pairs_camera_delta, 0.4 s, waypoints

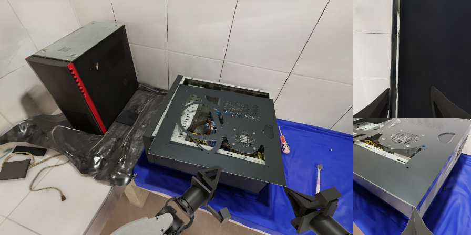R 331 221 515, -27 -42 87, 96 -21 20, 0. L 131 186 571, 73 -46 51, -2 73 68, 47. Base. Head 14 46. Camera 724, 0 -68 -73

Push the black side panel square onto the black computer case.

R: position x=+10 y=-18 z=+17 rotation rx=+0.0 ry=-0.3 rz=-0.1 | L: position x=-40 y=-1 z=+3 rotation rx=-0.4 ry=-1.0 rz=-0.2 grip=+1 | base forward=+0 left=+0 turn_left=+0.0
